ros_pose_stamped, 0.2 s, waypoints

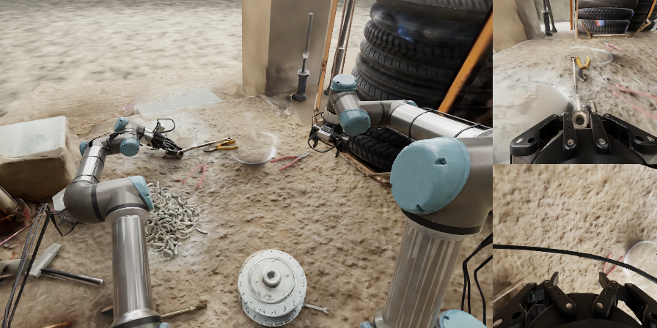R 656 -320 211, 16 -6 -98, 67 74 7, 88. L 963 304 19, 20 -71 -68, -96 -28 1, 33. Camera -142 69 855, 76 -7 -65, -9 -100 0
right_pose: {position: {x: 0.6562, y: -0.3198, z: 0.2107}, orientation: {x: 0.361, y: 0.929, z: 0.002, w: 0.088}}
right_gripper: {position: 0.0876}
left_pose: {position: {x: 0.9631, y: 0.3043, z: 0.0193}, orientation: {x: 0.735, y: -0.547, z: 0.318, w: 0.245}}
left_gripper: {position: 0.0327}

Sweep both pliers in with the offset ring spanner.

right_pose: {position: {x: 0.7306, y: -0.2765, z: 0.1507}, orientation: {x: 0.454, y: 0.890, z: 0.000, w: 0.040}}
left_pose: {position: {x: 0.9224, y: 0.2980, z: 0.0193}, orientation: {x: 0.706, y: -0.583, z: 0.308, w: 0.258}}
left_gripper: {position: 0.0001}
